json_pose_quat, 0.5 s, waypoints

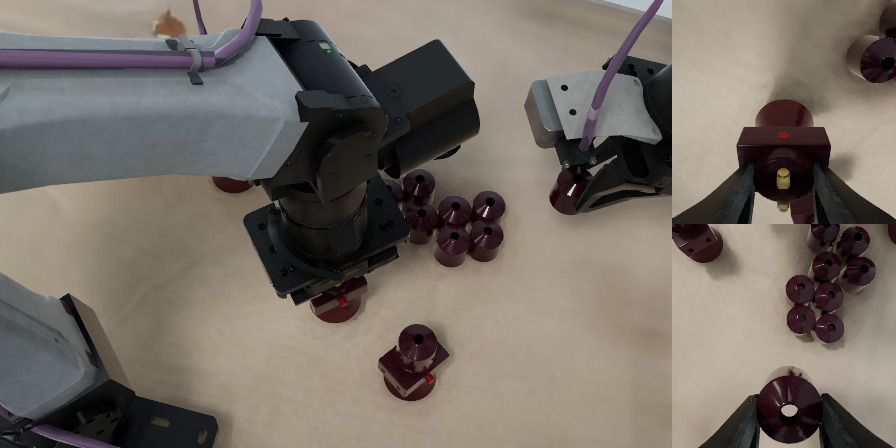R 264 -99 126, -18 42 -89, 91 41 1, 28. L 158 76 84, 5 -3 -100, 64 -76 6, 30. Camera -117 2 711, 45 12 -89, 25 -97 0
{"right": {"position": [0.264, -0.099, 0.126], "rotation": [0.193, -0.528, -0.817, -0.131], "gripper": 0.028}, "left": {"position": [0.158, 0.076, 0.084], "rotation": [0.024, 0.939, 0.342, 0.020], "gripper": 0.030}}

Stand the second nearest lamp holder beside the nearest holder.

{"right": {"position": [0.269, -0.099, 0.124], "rotation": [0.199, -0.526, -0.817, -0.130], "gripper": 0.000}, "left": {"position": [0.128, 0.071, 0.075], "rotation": [0.002, 0.887, 0.462, 0.007], "gripper": 0.000}}
